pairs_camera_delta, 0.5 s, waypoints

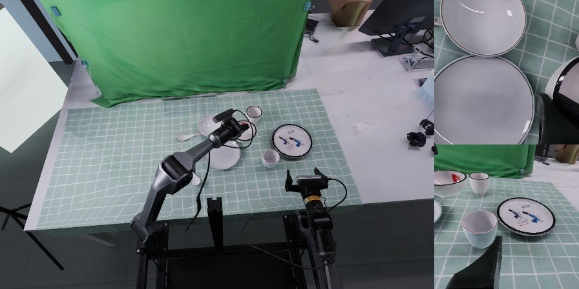R 330 107 948, 0 -66 75, 99 -8 -8, 99. L 69 -46 1082, 7 6 100, 92 -38 -4, 8. Camera 1022, -2 -50 -86

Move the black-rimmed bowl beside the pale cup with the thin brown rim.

L: position x=+53 y=+11 z=-3 rotation rx=+1.7 ry=-0.2 rz=-0.7 grip=-8
